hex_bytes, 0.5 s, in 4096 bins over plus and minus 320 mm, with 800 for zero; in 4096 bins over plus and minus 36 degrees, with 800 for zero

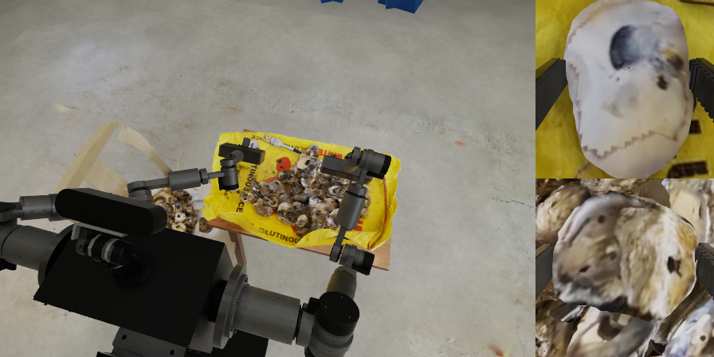R 267 957 589, 11 93 35, 95 0 -31, 65. L -72 1028 779, 19 69 70, 97 0 -25, 57. Camera 1069, 0 85 52, 100 0 0

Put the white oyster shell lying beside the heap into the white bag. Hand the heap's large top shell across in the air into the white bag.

8717F86F1800800800BBA8B680A709801801805D23
